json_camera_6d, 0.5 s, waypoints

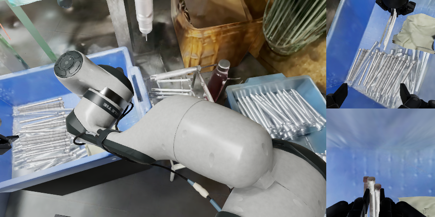R -191 -7 787, 4 26 97, 31 92 -26, 21. L -401 40 536, 6 5 100, 59 80 -7, 89. Camera 745, 0 -44 -90
{"right": {"position": [-0.191, -0.007, 0.787], "rotation": [0.951, -0.308, 0.040, 0.308, 0.916, -0.257], "gripper": 0.021}, "left": {"position": [-0.401, 0.040, 0.536], "rotation": [0.804, -0.594, -0.021, 0.591, 0.803, -0.072], "gripper": 0.089}}

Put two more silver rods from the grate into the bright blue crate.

{"right": {"position": [-0.190, -0.006, 0.784], "rotation": [0.950, -0.310, 0.032, 0.308, 0.916, -0.258], "gripper": 0.036}, "left": {"position": [-0.401, 0.040, 0.536], "rotation": [0.803, -0.595, -0.021, 0.593, 0.802, -0.072], "gripper": 0.088}}
